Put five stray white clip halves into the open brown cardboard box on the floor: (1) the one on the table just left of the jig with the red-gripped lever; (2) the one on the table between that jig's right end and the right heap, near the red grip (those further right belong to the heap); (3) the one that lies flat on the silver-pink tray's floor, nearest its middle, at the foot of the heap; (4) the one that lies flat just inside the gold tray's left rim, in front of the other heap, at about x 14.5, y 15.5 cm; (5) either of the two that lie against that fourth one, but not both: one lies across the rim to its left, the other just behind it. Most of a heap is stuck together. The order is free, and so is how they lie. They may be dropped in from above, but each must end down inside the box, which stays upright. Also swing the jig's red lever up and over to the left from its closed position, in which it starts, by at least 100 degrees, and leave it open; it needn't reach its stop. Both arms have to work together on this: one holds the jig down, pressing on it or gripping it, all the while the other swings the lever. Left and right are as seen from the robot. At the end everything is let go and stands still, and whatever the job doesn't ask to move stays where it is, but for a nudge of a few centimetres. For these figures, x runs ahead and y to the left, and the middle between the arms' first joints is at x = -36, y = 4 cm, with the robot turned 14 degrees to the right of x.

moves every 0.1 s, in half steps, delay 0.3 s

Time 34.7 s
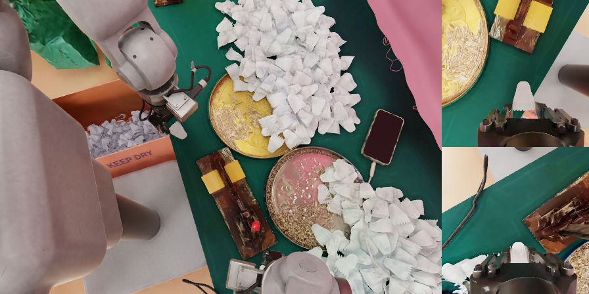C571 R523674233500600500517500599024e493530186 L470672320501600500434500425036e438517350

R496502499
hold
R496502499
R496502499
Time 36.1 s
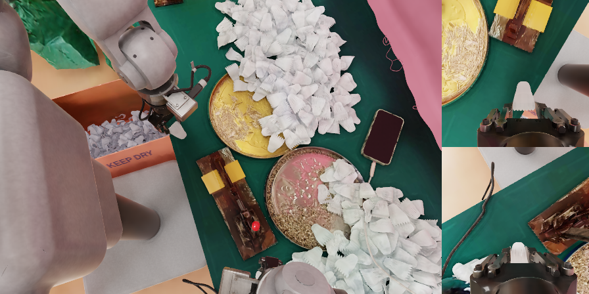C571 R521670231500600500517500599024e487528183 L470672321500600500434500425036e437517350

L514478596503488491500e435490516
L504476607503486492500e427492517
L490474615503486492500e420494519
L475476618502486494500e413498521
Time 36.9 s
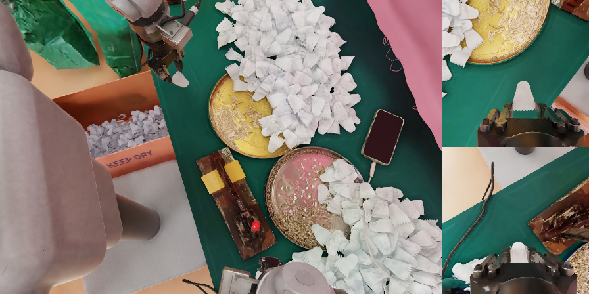C571 R521670231500600500517500599024e487528183 L470664356508600504443508418036e412514356

L396516564489488507500e414526522
L392524545489490509500e421530522
L393530529488492511500e428532520
L397532511486494510500e437532519
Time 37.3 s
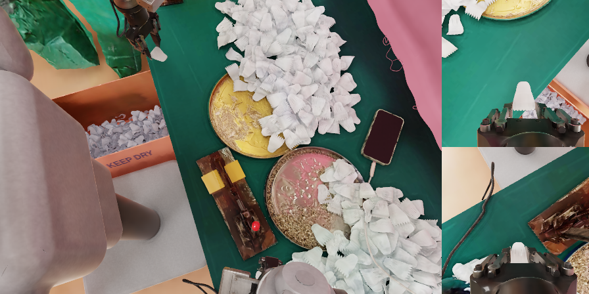C571 R521670231500600500517500599024e487528183 L453664374505600501449504414036e395517360

L404532501486496510500e444530515
L415530494486496510500e455528514
L432526489489498509500e464526513
L450520491492498506500e474520508
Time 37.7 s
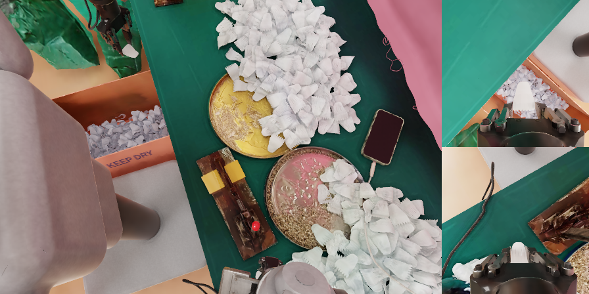C571 R521670231500600500517500599024e487528183 L434669379499600494452494412036e382522363

L473512493495498502500e484512505
L490506499e493506502
hold
hold
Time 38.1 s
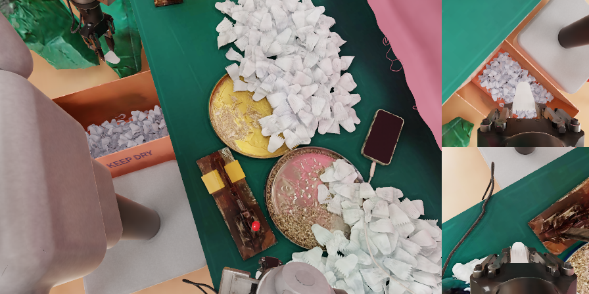C571 R521670231500600500517500599024e487528183 L418675377492599485454484413036e375527366

hold
hold
L500498500500500500517
L500496500500500500517
L500496500500500500514
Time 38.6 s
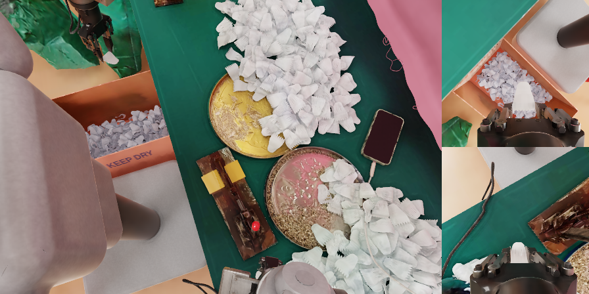C571 R521670231500600500517500599024e487528183 L418675377492599485455483413036e374528366

hold
hold
hold
hold
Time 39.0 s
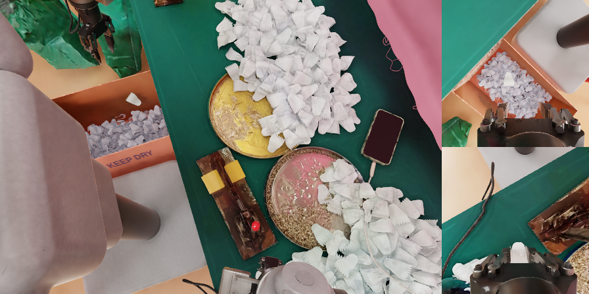C571 R521670231500600500517500599024e487528183 L418675377492599485455483413052e374528366

R498498499500504500500e497500497
R492492499505512504500e489500483
R483486501513524506500e474502466
R475478504518536510500e461506447
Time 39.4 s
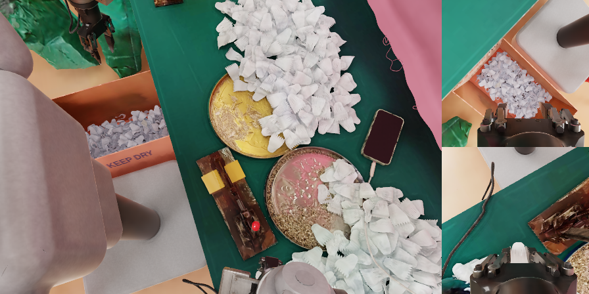C571 R521670231500600500518500598024e487528182 L418675377492599485455483413052e374528365

R464472513525546515500e451514433
R459464526531550519500e444522424
R454458543538552526500e441532419
R453448562543552529500e442544417
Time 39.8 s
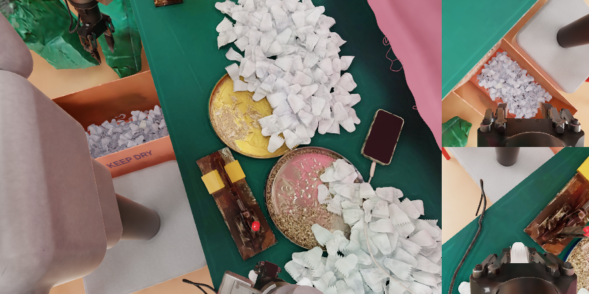C571 R516667233494599511538492592024e482529175 L418675377492599485455483413052e374528365

R453438577548550533500e441556419
R453424588551546536500e446564422
R456412591552540539500e452572429
R461400590554532540500e462576438
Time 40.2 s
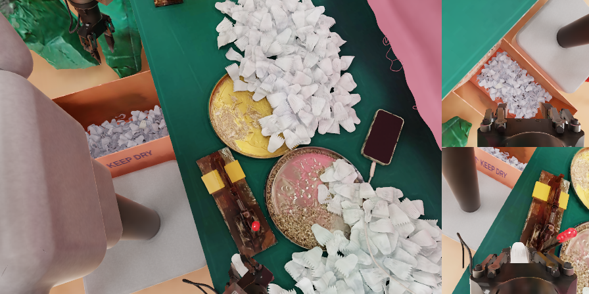C571 R506658244484589543572481567024e470537159 L418675377492599485455483413052e374528365

R465394585552526539500e471578448
R470396574547518535500e481574457
R474404559542512531500e489566469
R479416543535508527500e495554477
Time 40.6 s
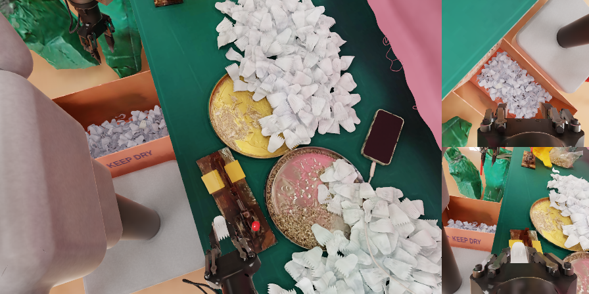C571 R497638263479560577592485537024e462551145 L418675377492599485455483413052e374528365

R483436530525504519500e499540485
R490462516515500511500e501524492
R496486505505500504500e501510496
hold
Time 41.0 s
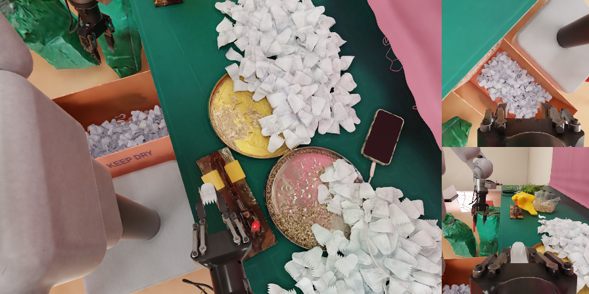C571 R492619274476530592597497526024e459563139 L418675377492599485455483413052e374528365

hold
hold
hold
L508504494497502497500e498506506
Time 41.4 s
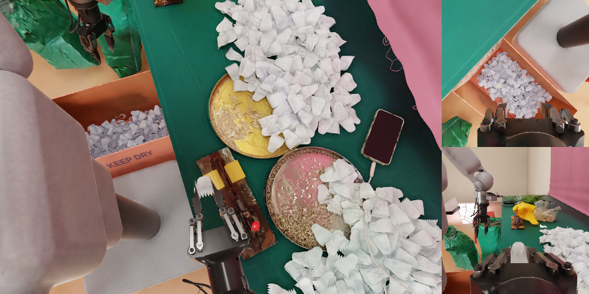C571 R491616275475525594597500526024e459566138 L418675377492599485455483413052e374528366

L529512478492504491500e489522520
L559522452484506484500e479544537
L590526427475508475500e473566554
L618524403469512466500e473588567
L637512382465514461500e477608574
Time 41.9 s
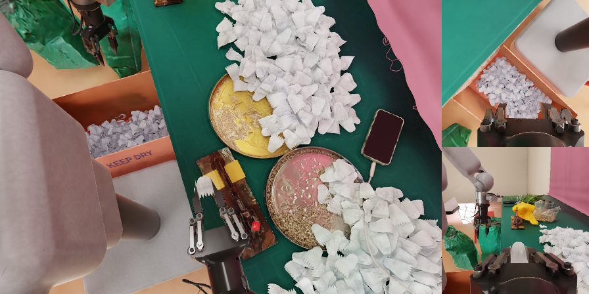C571 R492616275475525594597500525024e459566138 L420675375495598483453482414052e373529367

L651494361460518457500e486626578
L655472348457522454500e501640578
L654446339455524451500e520646572
L644422332455526451500e538648564
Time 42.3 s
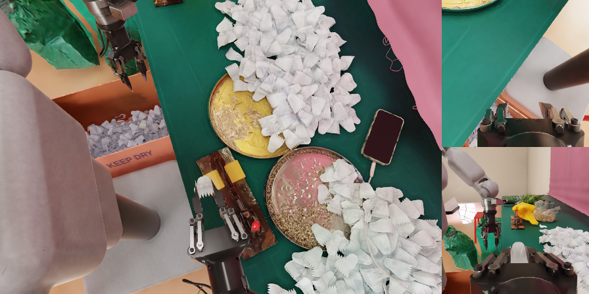C571 R492616275475525594597500525024e459566138 L442679357513592463442477422052e368546379

L628400330457528454500e557646555
L604384337459528454500e572636544
L582376346462528457500e580622532
L557380363466528463500e588606521
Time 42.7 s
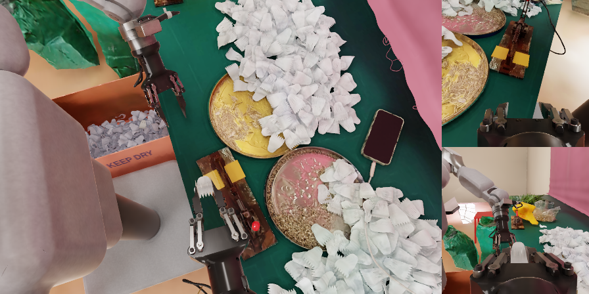C571 R492616275475525594597500525024e459566138 L475667320532564430420479444052e373577395

L539386380471524467500e585588512
L522404406477520475500e575566504
L509426429483516482500e559548501
L503454459489510488500e536528500
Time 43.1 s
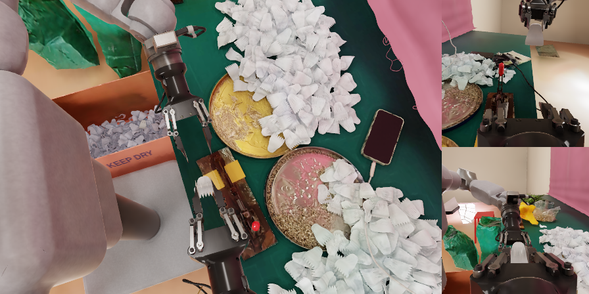C571 R492616275475525594597500525024e459566138 L490643290531534411407492465052e388601401

L501480484496504494500e515510499
L501496496
hold
hold
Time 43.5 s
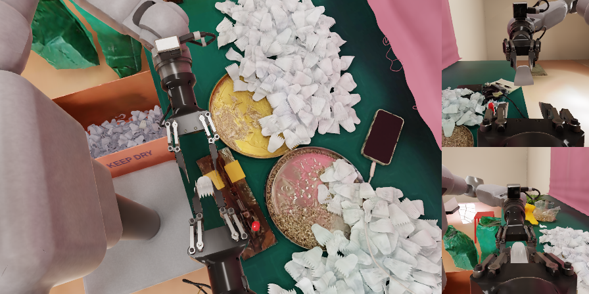C571 R492616275475526594597499525024e459566138 L492630278525521406403500474052e398610402

hold
L504490482
L507478467
L505470461
L505472466
L504482476
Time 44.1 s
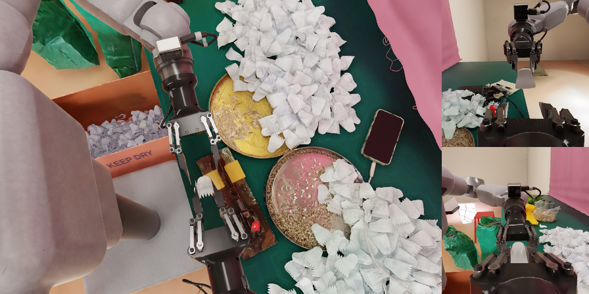C571 R492616275475526594597499525024e459566138 L493629277526521406404500474052e400611401

L501488485
L500494494500500500494
L499498497500500500494
L498500499500500500488
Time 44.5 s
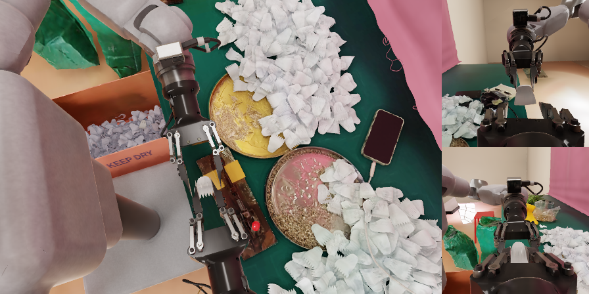C571 R492616275475526594597499525024e459566138 L494625271525521405403500474052e406614401

L498500499499500502488
L498500499499500502488
L500500500500500500488
L500502500500500500488
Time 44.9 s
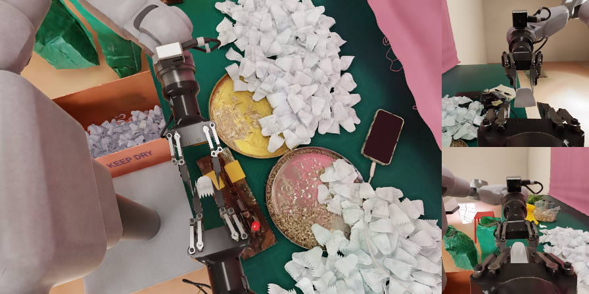C571 R492616275475526594597499525024e459566138 L494624270525520405403500474045e406614401

L500502500500500500488
L500500500500500500494
L500500500500500500494
L500500500500500500494
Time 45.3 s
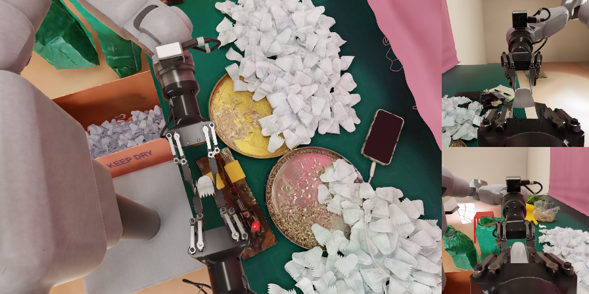C571 R492616275476526594597499525024e459566138 L494624270525520405403500474036e406614401

L500502500500500500504
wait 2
R501498498500500500522
R501498496500500500522
R510470472500500500517
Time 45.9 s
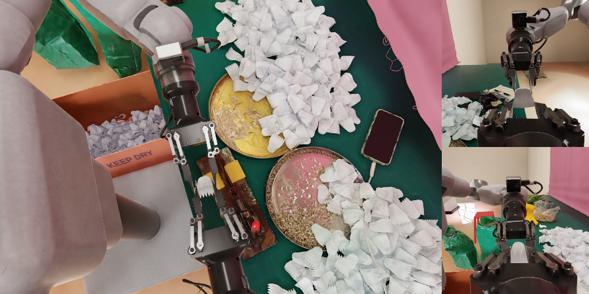C571 R492616275476526594597499525024e459566138 L494624270525520405403500474036e406614401

R517440449502500501505
R523458463
R515486488
R504498499
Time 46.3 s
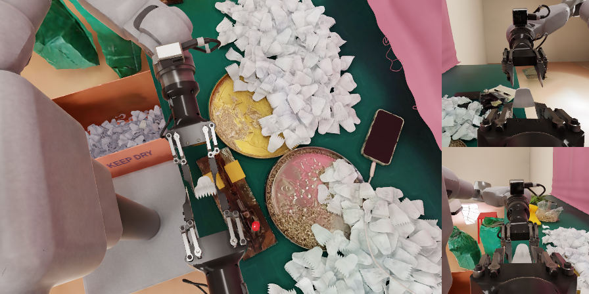C571 R491612271474525593596501527045e457562139 L494624270525520405403500475036e406614401

R504496501
R504496501
R504496501
R504496501
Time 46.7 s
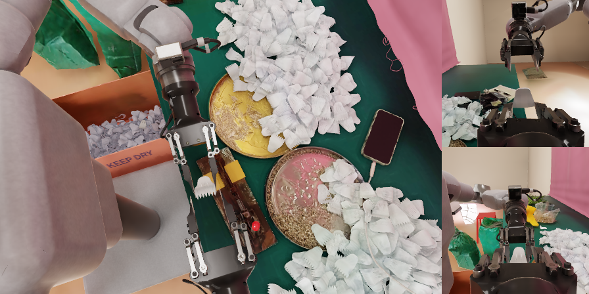C571 R493609268475526593597500526045e453557140 L494624270525520405403500475036e406614401

R504496501
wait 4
L504506508503498499500e496496501
L512526534508494496500e476486502
L517554573516490491500e446468505
L515586611525488488500e423448503
L500612644535488489500e407428500
L472634670546494490500e399408491
L438648694554500495500e401388481
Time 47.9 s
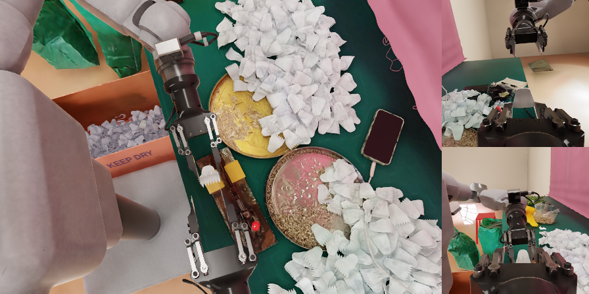C571 R493609268475525593597500526045e452557140 L495629277529524407404506472036e401611401

L395652714563508502500e408374471
L355638727568518512500e423364459
L319614732568526523500e445354452
L297580731566530531500e466356446
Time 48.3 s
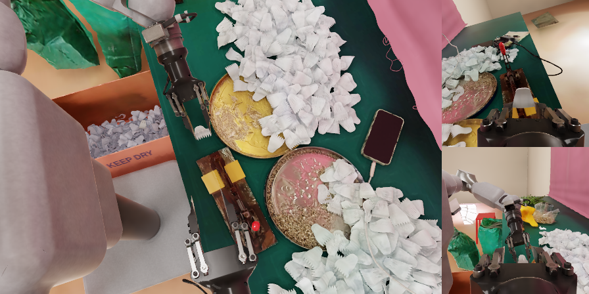C571 R493609268475525593597500526045e452557140 L487658314534553422406525476036e381590399

L287542721561532538500e482366441
L297504697552532541500e499382442
L324476664541528540500e509404450
L367464624530520531500e510428459
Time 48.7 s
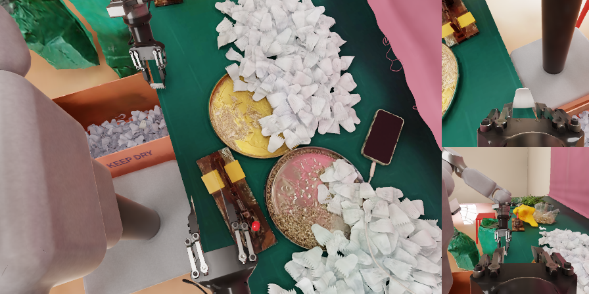C571 R493609268475525593597500526045e452557140 L450679360509587451401514507036e370563390

L420472572517512518500e508458475
L469486530508504509500e504482489
L492496506
hold
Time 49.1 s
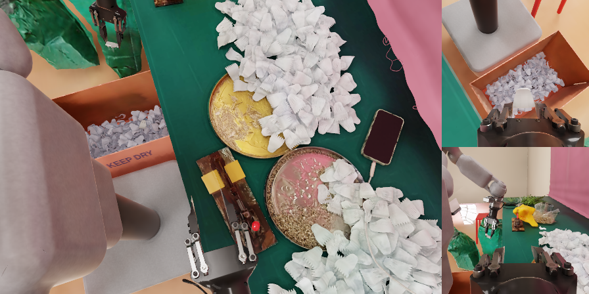C571 R493609268475525593597500526045e453557140 L418676390480595476404486525036e370546381

hold
hold
L500498500500498500517
L500496500500498500517
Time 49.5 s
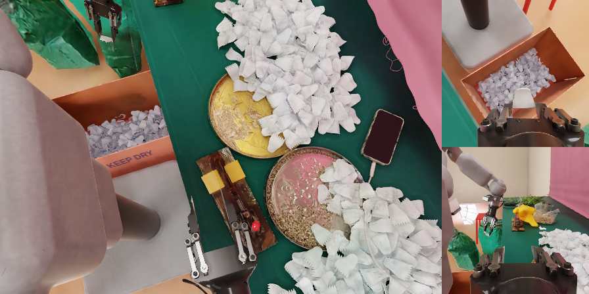C571 R493609268475525593597500526045e453557140 L416675392477595479405483526036e371544380

L500496500500500500514
hold
hold
hold
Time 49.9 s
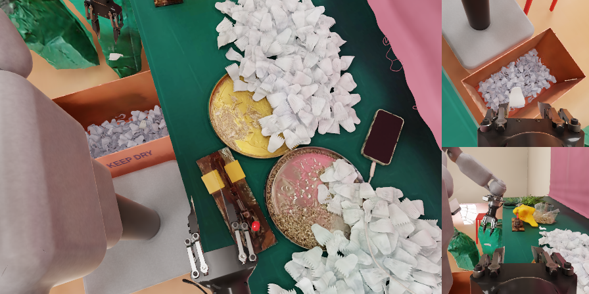C571 R493609268475525593597500526045e453557140 L416675392478595478405483526050e371544379

hold
L507496504503498499500e503496499
L525488513505490498500e514486496
L554478523508480494500e531472496
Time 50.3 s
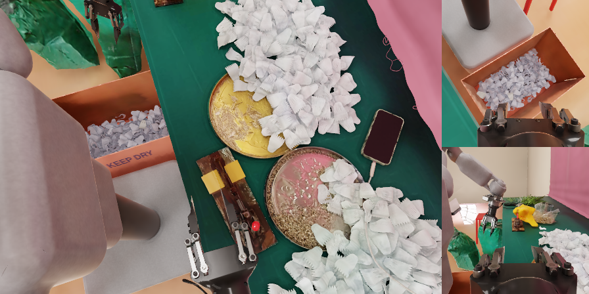C571 R493609268475525593597500526045e453557140 L416674392477595478405483526052e371543379

L581466536513472492500e551462494
L606458542517466489500e566454493
L633456539519464487500e585452493
L655460530517464489500e603456495
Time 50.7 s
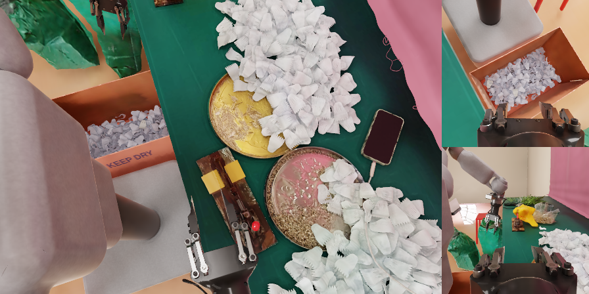C571 R493609268475525593597500526045e453557140 L424671394483596480402486515052e375540379

L674466511513468487500e617466498
L685478491511470487500e626476496
L686492464506472489500e630488496
L674508437500476494500e630502498
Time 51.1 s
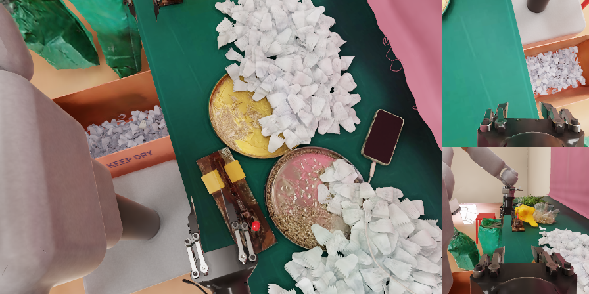C571 R493609268475525593597500526045e453557140 L452663400496599487401495487052e392531377

L657522418496480494500e623512498
L633530408492482497500e609520497
L602534410491486501500e592524497
L574528426491490501500e568522498
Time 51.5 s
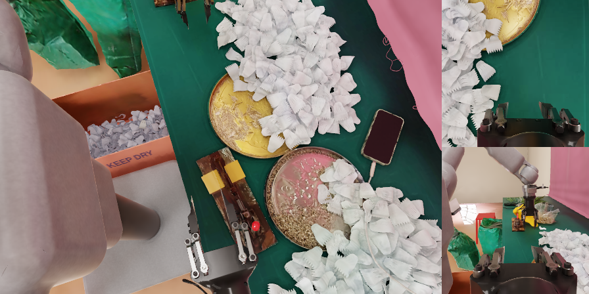C571 R493609268475525593597500526045e453557140 L488661391506599490406502466052e417529376

L541520453494494500500e539514498
L516508484e515506499
L503502499
hold
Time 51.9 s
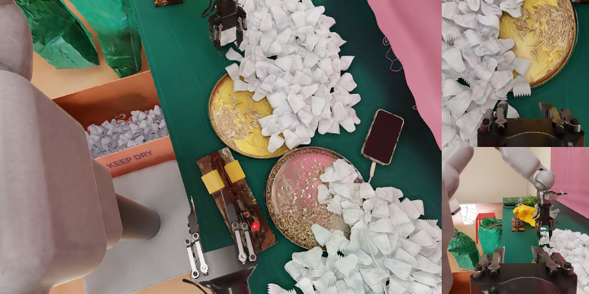C571 R493609268475525593597500526045e453557140 L507667374508598484409500458052e433533376

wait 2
L501520496502486501494
L503536491502478501494
L497540484499480502493
L495524490499490502500
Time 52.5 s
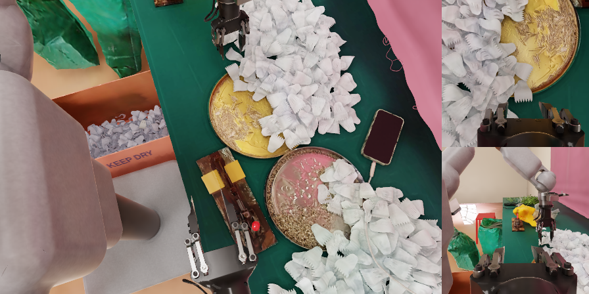C571 R493609268475525593597500526045e453557140 L509668374509598484411500455052e435534376

L498518495
L501520496
L499522496
L501518496
